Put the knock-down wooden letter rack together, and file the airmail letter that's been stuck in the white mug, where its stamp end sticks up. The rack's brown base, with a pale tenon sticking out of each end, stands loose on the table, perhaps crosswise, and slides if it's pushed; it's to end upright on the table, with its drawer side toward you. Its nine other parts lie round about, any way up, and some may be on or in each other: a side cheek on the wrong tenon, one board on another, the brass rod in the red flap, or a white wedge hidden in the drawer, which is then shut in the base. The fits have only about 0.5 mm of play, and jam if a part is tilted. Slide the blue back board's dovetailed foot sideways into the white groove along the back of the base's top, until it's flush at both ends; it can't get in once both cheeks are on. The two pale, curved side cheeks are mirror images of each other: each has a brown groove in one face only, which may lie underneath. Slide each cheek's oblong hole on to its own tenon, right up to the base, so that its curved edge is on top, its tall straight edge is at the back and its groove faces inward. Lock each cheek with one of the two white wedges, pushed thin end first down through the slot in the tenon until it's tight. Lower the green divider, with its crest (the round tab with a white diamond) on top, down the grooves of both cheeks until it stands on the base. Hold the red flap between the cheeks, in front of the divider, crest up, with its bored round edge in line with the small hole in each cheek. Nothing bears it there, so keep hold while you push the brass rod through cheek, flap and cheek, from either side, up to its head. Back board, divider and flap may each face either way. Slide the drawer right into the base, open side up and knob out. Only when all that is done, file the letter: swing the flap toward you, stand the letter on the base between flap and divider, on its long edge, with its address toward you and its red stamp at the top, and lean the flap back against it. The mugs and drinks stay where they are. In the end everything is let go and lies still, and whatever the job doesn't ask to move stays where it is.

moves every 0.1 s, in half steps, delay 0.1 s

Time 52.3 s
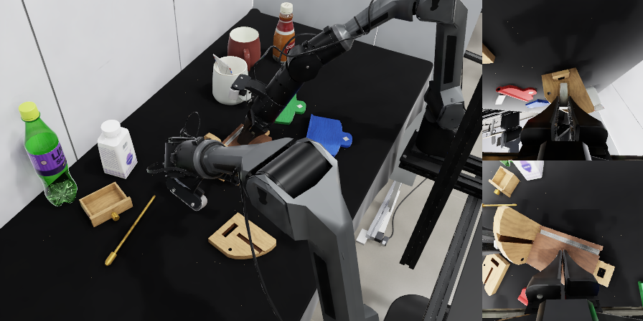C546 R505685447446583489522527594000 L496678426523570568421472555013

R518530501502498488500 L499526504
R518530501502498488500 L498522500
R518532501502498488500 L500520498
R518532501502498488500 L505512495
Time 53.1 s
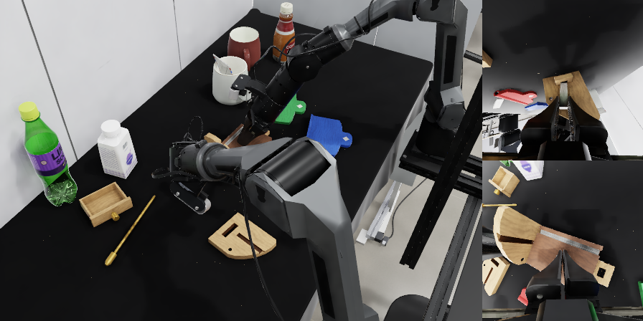C546 R505685447446583489522527594000 L497681426522570568421473554013

R518532501502498488500 L508512497491502495490
R518532501502498488500 L504512499486502490490
R518530501502498488500 L502512500484502486490
R518530501502498488500 L500514502481500483490
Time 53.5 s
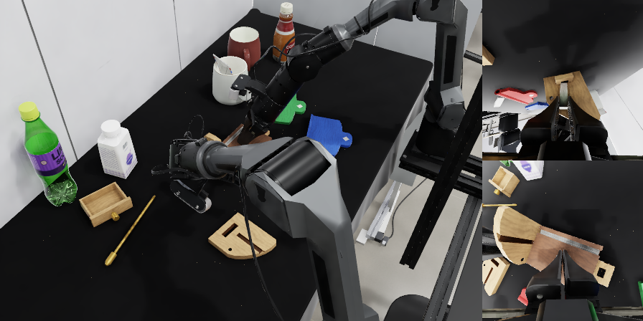C546 R505685447446583489522527594000 L497681426523572566420476555013

R518532501502498488500 L498514502481500481490
R518532501502498488500 L494516503479500481490
R518532501502498488500 L492518503479500481490
R518532501502498488500 L492520503481500483490
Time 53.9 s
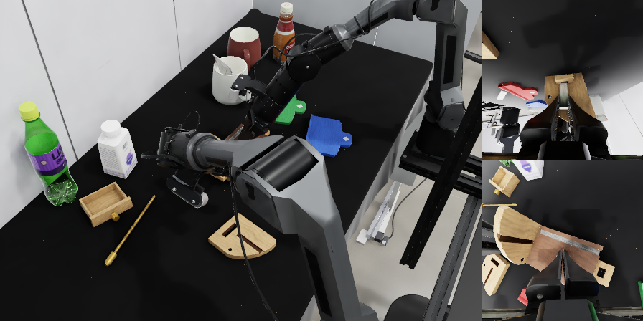C546 R505685447446583489522527594000 L496681427531575558418490557013

R518530501502498488500 L488522504484498486490
R518530501502498488500 L490522504487498492490
R518532501502498488500 L490524502489498496490
R518532501502498488500 L492524501493498497490
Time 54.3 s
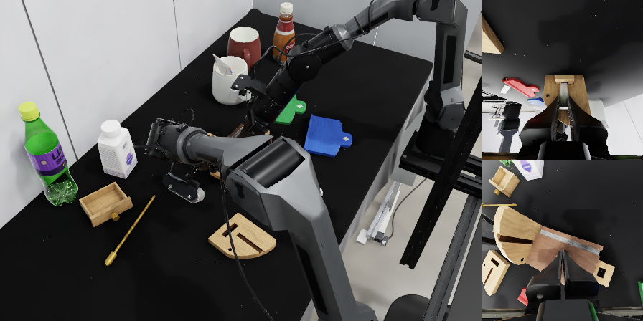C546 R505685447446583489522527594000 L495681428537576554418499557013

R518530501502498488500 L494524499
R518532501502498488500 L494522499
R518532501502498488500 L494522499
R518530501502498488500 L494524499
R518530501502498488500 L494522501
R518532501502498488500 L494522499
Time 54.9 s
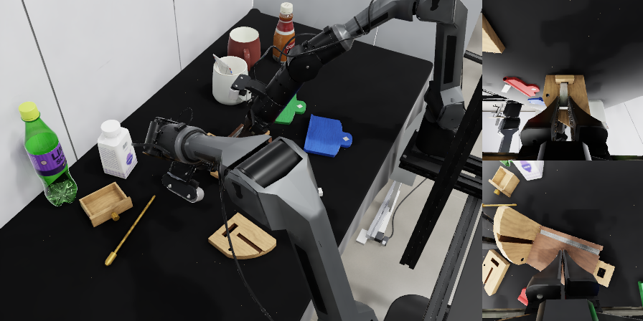C546 R505685447446583489522527594000 L495681428537576553418500558013

R518532501502498488500 L496520499
R518530501502498488500 L496520499
R518530501502498488500 L496520499
R518532501502498488500 L496520499
R518532501502498488500 L496522499
R518532501502498488500 L496520499
R518530501502498488500 L496520499
R518532501502498488500 L496520499
R518532501502498488500 L496520499
R518530501502498489500 L498506498503500504490
R518530501502498489500 L502492498507500507490
R518532501502498488500 L506490497514500514490
R518532501502498488500 L508490497518500521490
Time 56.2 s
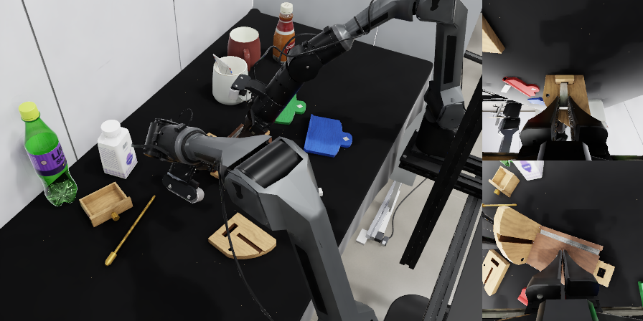C546 R505685447446583489522527594000 L495681427536575555418497557013

R518532501502498488500 L505486493520500525490
R518530501502498488500 L501484492522500525490
R518530501502498488500 L496482490520500523490
R518532501502498488500 L492478491517498519490
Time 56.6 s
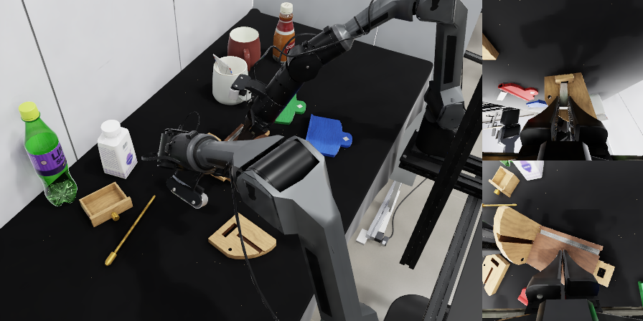C546 R505685447446583489522527594000 L496681426527573563420482557013

R518532501502498488500 L490478491514498514490
R518530501502498488500 L491478493512498510490
R518530501502498488500 L493478497507498507490
R518532501502498488500 L493478497505498505490
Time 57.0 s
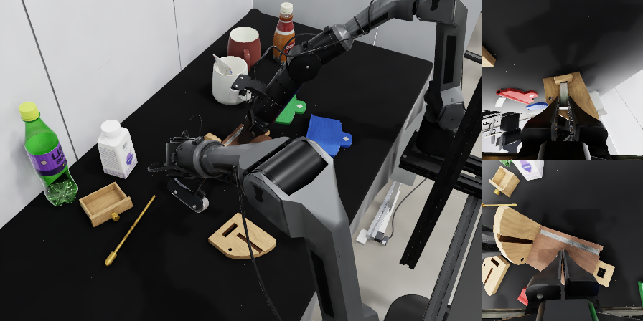C546 R505685447446583489522527594000 L496681426524572566421475556013

R518532501502498488500 L493480497505498503490
R518530501502498488500 L493480497505498503490
R518532501502498488500 L496484499
R518532501502498488500 L498490500
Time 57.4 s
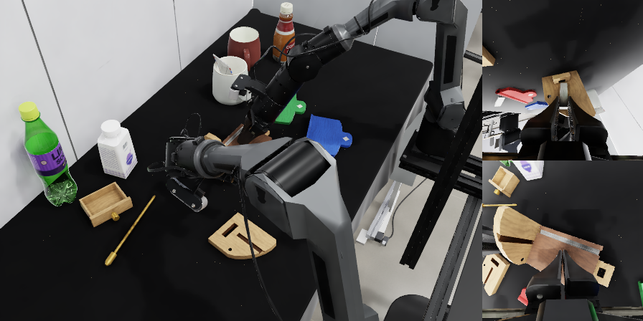C546 R505685447446583489522527594000 L495679426522571567421473555013

R518532501502498488500 L498496500
R518532501502498488500
R518532501502498488500
R518530501502498488500
R518532501502498488500
R518532501502498488500
R518532501502498488500
R518530501502498488500
R518530501500498488500
R518532501502498488500 L504504501
R518532499502498488500 L509508505
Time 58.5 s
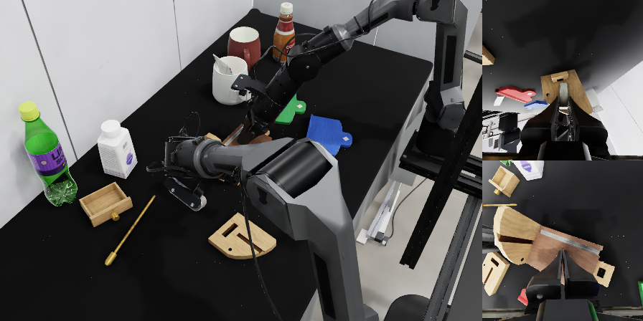C546 R505685447446583489522527594000 L495678425521571567421472554013

R518530499502498488500 L509514507498502500490
R518530501500500488500 L511518508
R518532501500498488500 L511520508
R518532501502498488500 L509524507
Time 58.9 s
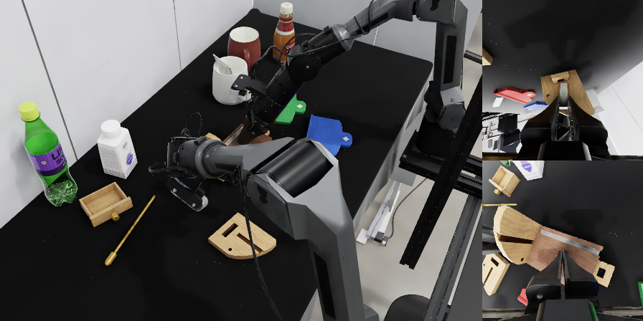C546 R505685447446583489522527594000 L495679426521571567421472554013

R518532499502498488500 L511522502
R518532499502498488500 L510518500
R518530501500500488500 L514512498
R518532501500500488500 L515508495
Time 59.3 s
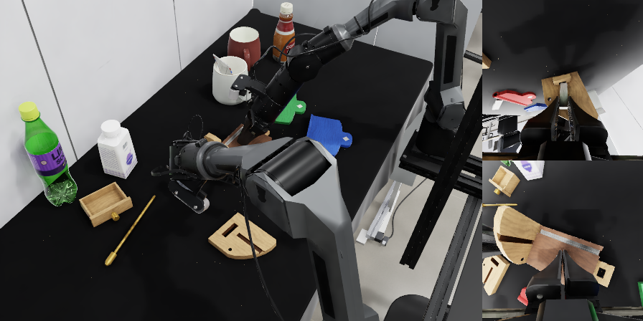C546 R505685447446583489522527594000 L496681426521571567421472554013

R518532501502498488500 L517506495
R518530499502498488500 L517504495498502498490
R518532499500500488500 L516506499493502495490
R518532501500500488500 L516510501490504491490
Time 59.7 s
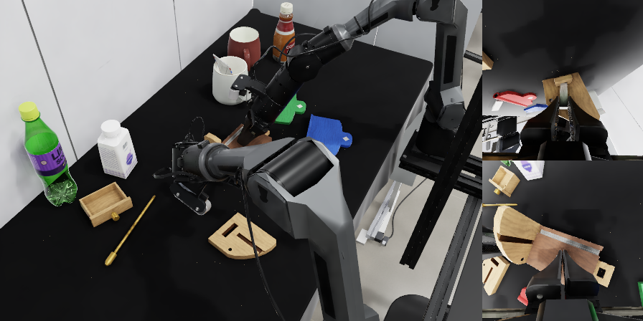C546 R505685447446583489522527594000 L496681426520571568420471553013

R518532501502498488500 L513510504486504486490
R518532501502498488500 L511512504483506483490
R518530499500500488500 L509512505481506481490
R518532501500500488500 L507512505480504479490
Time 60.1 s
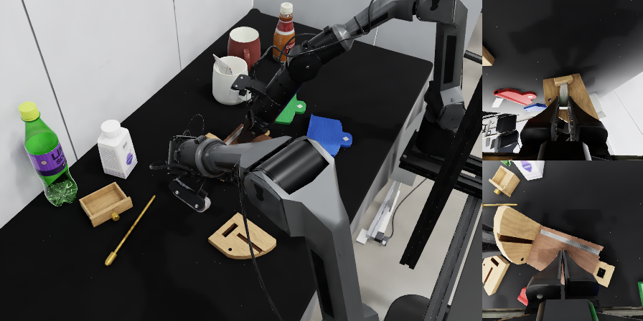C546 R505685447446583489522527594000 L496682426523574564419478554013

R518532501500500488500 L505512503480504479490
R518530501502500488500 L503512504478502479490
R518532499502498488500 L498514502481502481490
R518532501500498488500 L496514503483502485490
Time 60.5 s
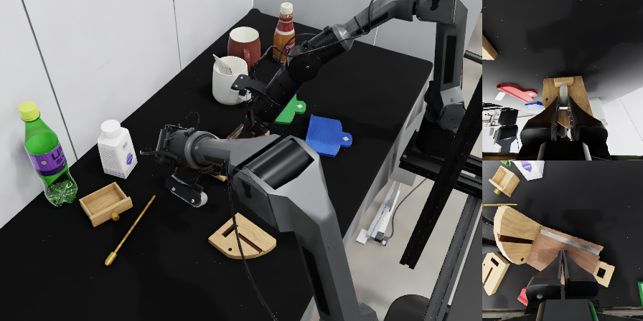C546 R505685447446583489522527594000 L495683428531577556418493556013

R518530501502498488500 L496512503488502490490
R518530501502498489500 L498510502491502493490
R518532499502498488500 L498508502493502495490
R518532501500498488500 L500506500
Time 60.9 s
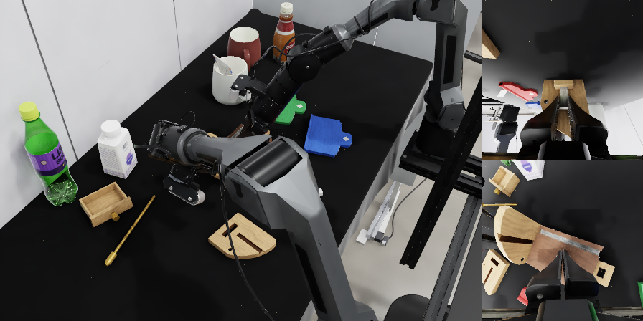C546 R505685447446583489522527594000 L495684428535578552418499557013

R518530501500500488500 L500504500
R518532499500500488500
R518532499502498488500 L500504500
R518530499502500488500
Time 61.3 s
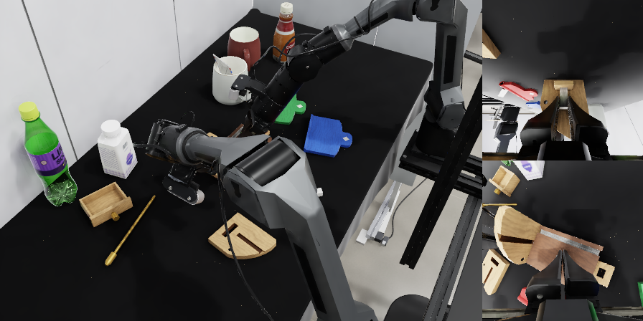C546 R505685447446583489522527594000 L495684428536578552418500557013

R518530501500500488500
R518532501500498488500
R518532501502498488500
R518532499502498488500
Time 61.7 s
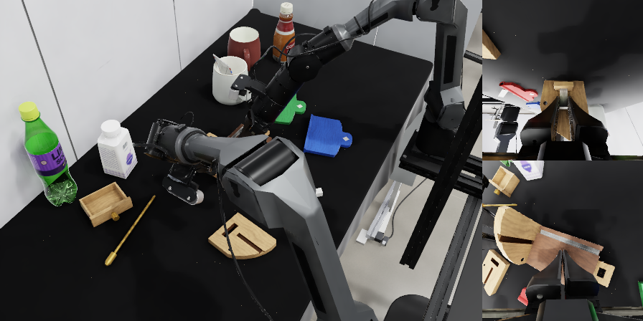C546 R505685447446583489522527594000 L495684428536578551418501557013

R518530499502498488500
R518530501502498488500
R518532501502498488500
R518532501502498488500
R518532501502498488500
R518532501500500488500 L500504500
R518530501500500488500 L500506500
R518532501502498488500 L502512502498500502490
R518532499502498488500 L504516501
R518530499500498488500 L504520501
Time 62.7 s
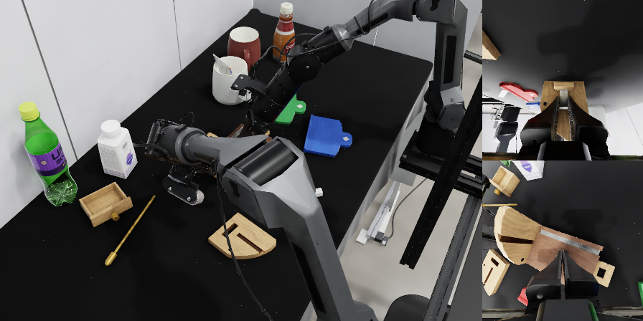C546 R505685447446583489522527594000 L495685428536578551418501557013

R518530501500500488500 L504524501499502504490
R518532501502498488500 L506526499
R518532499502498488500 L504526499498500502490
R518530499500500488500 L504526499
R518530501500500488500 L504526499
R518532501502498488500 L504518501
R518532501502498488500 L504510501
R518530501500500488500 L504508501
R518530501500500488500 L506506501
R518532499502500488500 L506506501
R518530499502498488500 L506506501
R518532501500498488500 L505506503498502502519
R518532501502498488500 L504506501498502502519
R518532499502498489500 L504504501498502502515
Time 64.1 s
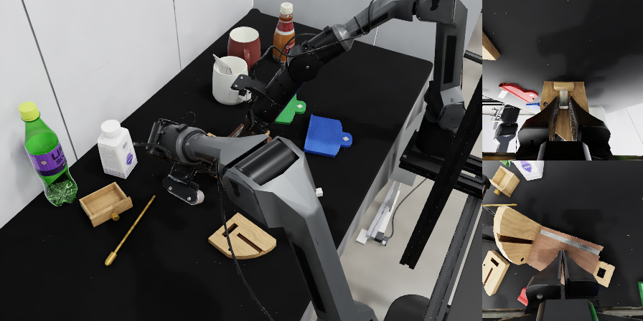C546 R505685447446583489522527594000 L495685428535579550419500558030

R518532499502498488500
R518532501500498488500
R518530501502498488500
R518530499502498488500
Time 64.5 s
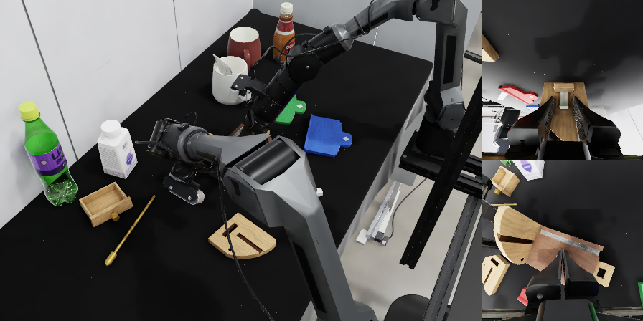C546 R505685447446583489522527594000 L495686428535580549419499558031

R518532499500500488500
R518532501500500488500
R518530501502498488500
R518532501502498488500
R518532499500500488500
R518530501500500488500
R518530501500500488500
R518532501500500488500
R518532499500498488500
R518532499502498488500
R518530499502498488500
R518532499500500488500
R518532501500500488500
R516508497500500490500 L493496495
R513484496499500492500 L488490490
R522466496500500490500 L478472479
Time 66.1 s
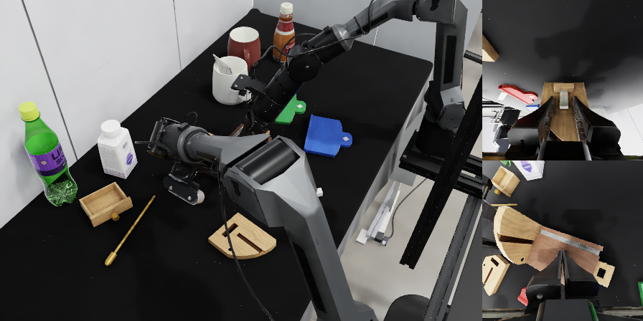C546 R505685447447584489523527594000 L495686428535579550418500558031

R530448495502498488500 L472454466500500502500
R543432491504496487500 L467438459501502508500
R548418486505496491500 L462430454503504516500
R558418482508496497540 L469444457501508520500
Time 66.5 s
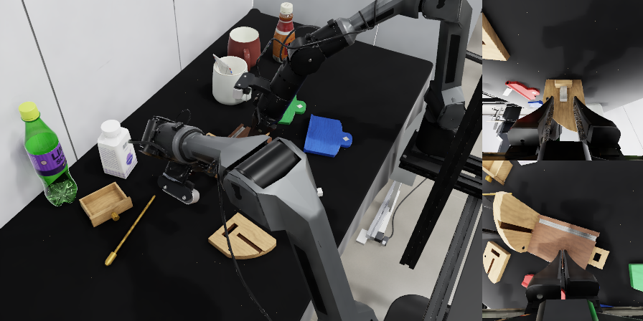C546 R512681446457590489524523594000 L491679424534579551418498557031

R568426481508498497540 L475460461502510522500
R561442486506498499540 L485474470501512520500
R567454489506498499531 L491480469500514522500
R573458490508498499517 L493482469500516522500
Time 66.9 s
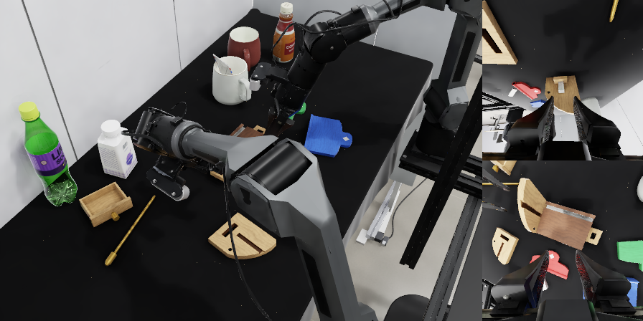C546 R523674443461592491524519595056 L489674421529581551421490561031

R579458489508498501506 L493484469500516524500
R584462494508500501500 L495484468501518528500
R585466500509502503500 L497484468499520531500
R588472504511502502500 L497484468499522533500
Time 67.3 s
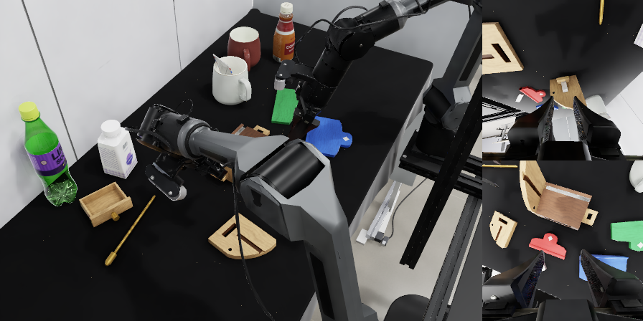C546 R537671441463593495523514596062 L490671417524583549429481568031

R587478510511502504500 L499484468499524533500
R586486516511502506500 L499486468501524530500
R584490521511502506500 L497486468501524530500
R580498527510502509500 L497488470499524531500
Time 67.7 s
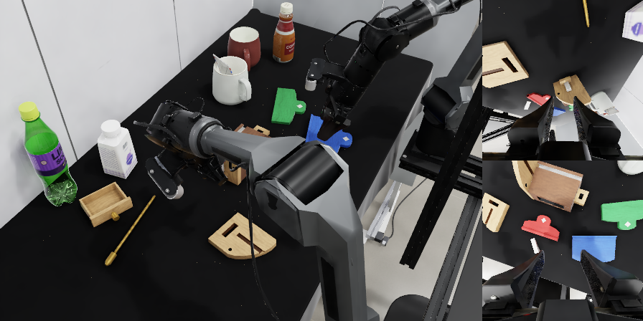C546 R552671442464593501524508597062 L491669413519586548441471575031

R576504532510504511500 L499488470499524533500
R575510536510504513500 L499488470499524533500
R568518542510504514500 L499488468500526535500
R560526545511502516500 L499488468498528535500
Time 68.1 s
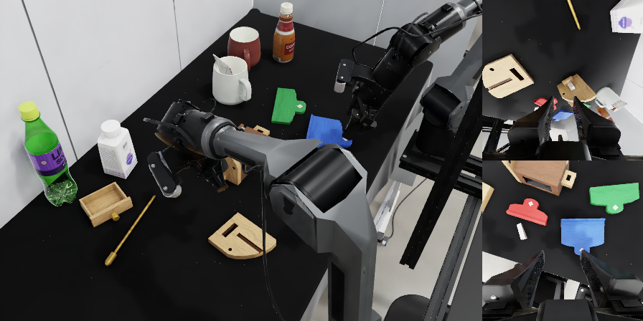C546 R564674446461592506524504597062 L492668410513587547453464581031

R543522538509502517500 L497490472497524531500
R528522534507502517500 L499490470497528533500
R517524532505502519500 L500488465498532537500
R508526527503502520500 L500488464497536541500
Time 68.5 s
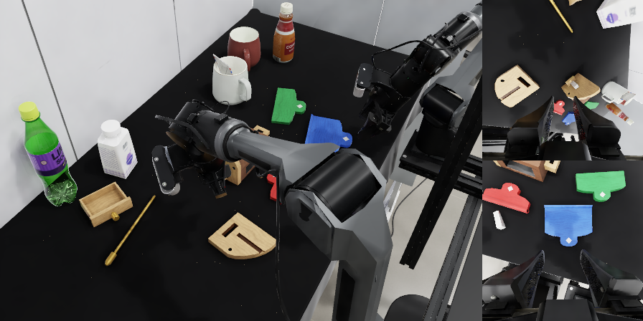C546 R573681454457589513525498597062 L493666406506589546474457586031

R500522522501500518500 L500488464497536541500
R490514512499500516500 L500488464497536541500
R485506505498498512500 L500488464497538541500
R482498501498500512500 L500490465495538541500
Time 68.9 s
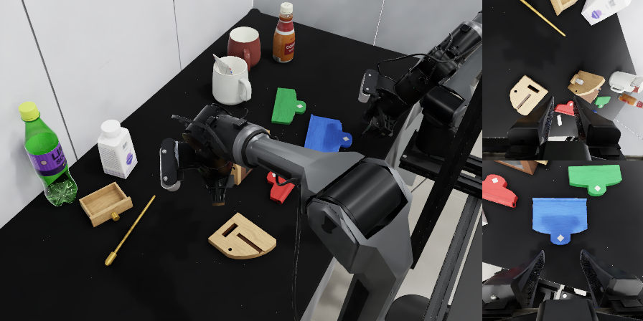C546 R575686457453587515526498597062 L494665402498589545496455589031

R484494501498500511500 L500490465495538541500
R488492500499500508500 L501490467495538541500
R489490498499500506500 L501490467495538541500
R489490498 L501490467495538541500
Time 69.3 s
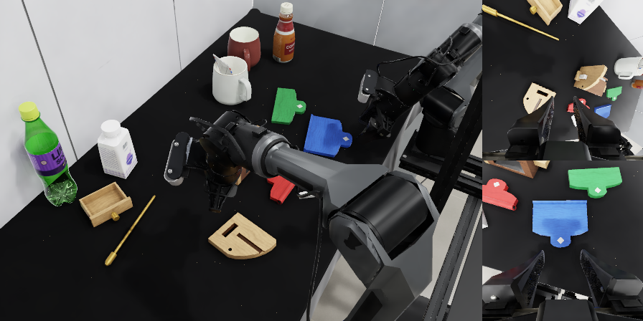C546 R574687457450586514526499597062 L496664397490589545525459588031

R489490498 L501490467493538542500
R489488498 L501492469493538542500
R491490497 L501492469493538542500
R493490497 L501492469493538542500
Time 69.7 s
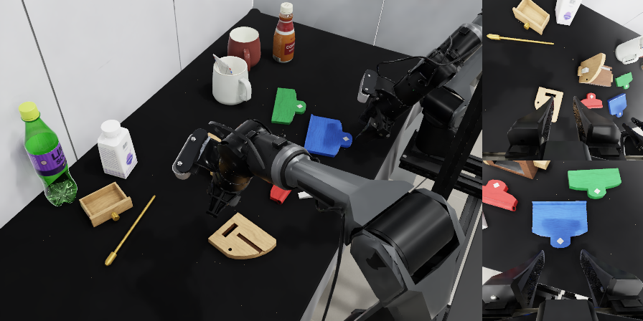C546 R573687458450585515526498597062 L498664393482588545550468581031

R493492497 L501492471493538542500
R495492497 L502492473492538540500
R496494499 L500492476494534537500
L499492480495526529500
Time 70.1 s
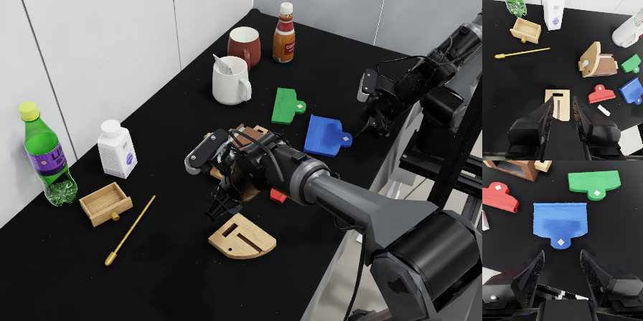C546 R573686457449585515526499597062 L500663389476585547569481570031

L497494482495524529500
L499494482495526529500
L496494487496520523500
L496492488497516521500
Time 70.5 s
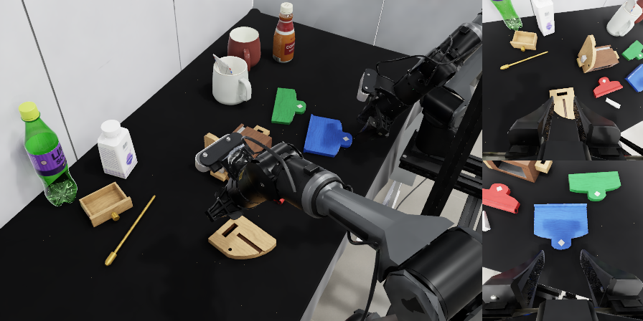C546 R573686457449585514526499597062 L501663387473584548578490562031

L496492488497516521500
L496494488497514519500
L494494491496510515500
L493494493498506512500
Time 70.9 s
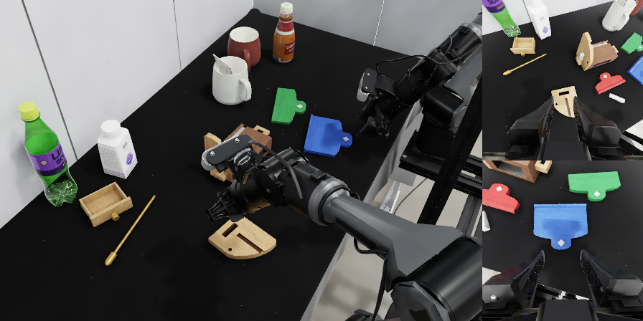C546 R573686457449585515526499597062 L502663386471582549583496556031

L493494495500504510500
L491494495499504508500
L491494495499502506500
L493494495
